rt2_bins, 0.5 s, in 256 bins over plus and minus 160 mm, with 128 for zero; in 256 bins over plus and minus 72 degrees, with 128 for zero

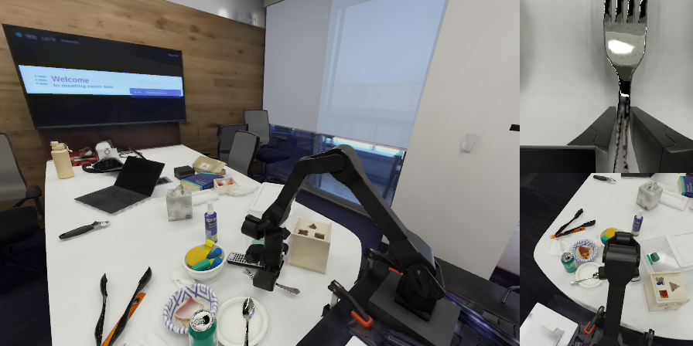R 345 94 40, 1 -3 -100, 47 -88 3, 7. Camera -33 505 612, 70 -63 -34, -66 -75 4

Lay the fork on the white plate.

0 118 214 169 128 129 47 255
